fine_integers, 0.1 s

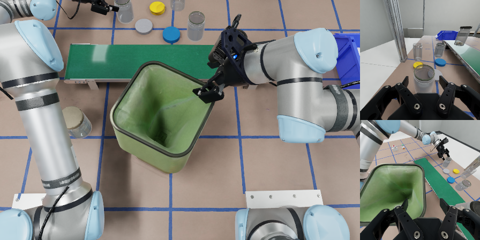R 369 -85 305, 29 54 -79, 89 -46 0, 88. L 845 203 94, 15 -88 -45, -99 -17 1, 87. Camera 0 -5 926, 38 -3 -93, -2 -100 3
36874,-8545,30528,-23046,-13960,-7899,8751,84503,20256,9378,16986,-14221,10370,8748

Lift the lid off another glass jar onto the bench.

36897,-8589,30746,-23023,-13969,-7921,8760,84444,20489,9577,17027,-14262,10377,8739
